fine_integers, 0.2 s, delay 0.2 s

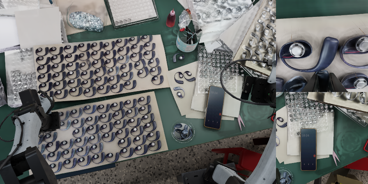R 234 -394 309, 44 -18 -88, -38 -93 0, 98. L 324 316 16, 7 0 -100, -4 -100 0, 14. Camera 62 19 1049, 30 -6 -95, -20 -98 0
23442,-39421,30851,29034,-5686,7292,9820,32421,31555,1566,31378,-698,1095,1350

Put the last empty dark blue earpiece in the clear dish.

23443,-39420,30852,29044,-5662,7294,9820,31575,28168,8496,31353,-2506,4150,0
